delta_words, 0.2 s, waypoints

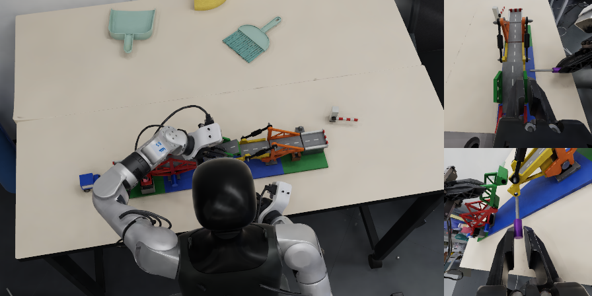R 65 1283 583, -49 36 79, 69 71 11, 13. L 6 1226 666, 78 61 14, 14 5 -99, 5. Camera 1332, 0 87 49, 100 0 0

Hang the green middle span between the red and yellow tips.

R near 1 tipaway 0 close 13 L left 3 down 4 tipaway 0 close 5
